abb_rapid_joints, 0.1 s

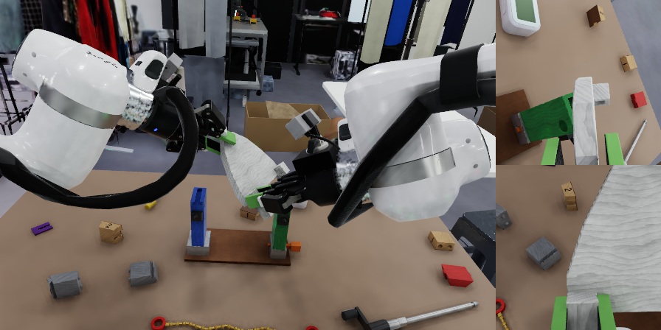R joints 46 -23 -2 -147 95 163 -101, 401 -26 237, 36 77 -52, 89 -46 -5, 22. L joints -38 -16 5 -134 -72 154 32, 495 42 296, 37 -77 -53, -27 -63 73, 33. Camera -115 16 593, 87 -3 -49, -1 -100 6
T_ROB_R: MoveAbsJ [46.0,-22.8,-1.9,-146.5,94.6,163.5,-100.8], vmax, fine, tool0;
T_ROB_R: g_MoveTo 21.6;
T_ROB_L: MoveAbsJ [-37.8,-16.0,5.1,-133.6,-72.3,154.0,32.4], vmax, fine, tool0;
T_ROB_L: g_MoveTo 32.8;

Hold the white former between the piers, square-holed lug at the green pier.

T_ROB_R: g_MoveTo 0.0;
T_ROB_L: MoveAbsJ [-38.3,-14.7,5.0,-132.6,-74.2,154.6,33.9], vmax, fine, tool0;
T_ROB_L: g_MoveTo 32.6;
